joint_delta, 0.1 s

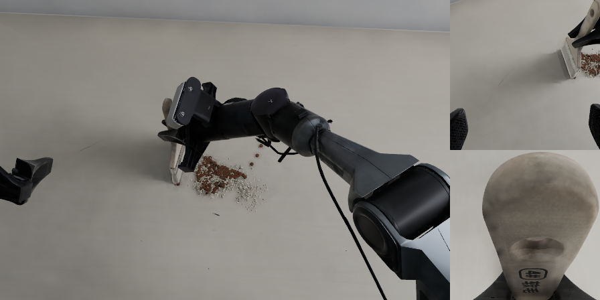R joints 35 124 -84 76 37 -103, 371 110 137, 16 81 -56, 98 -18 2, 19. L joints 20 56 -54 -28 66 46, 236 285 304, 62 -24 -74, -37 -93 0, 99. Camera -9 -11 835, 44 2 -90, 5 -100 0

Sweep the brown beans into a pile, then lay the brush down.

R473480551506535461481 L500500500500500500501
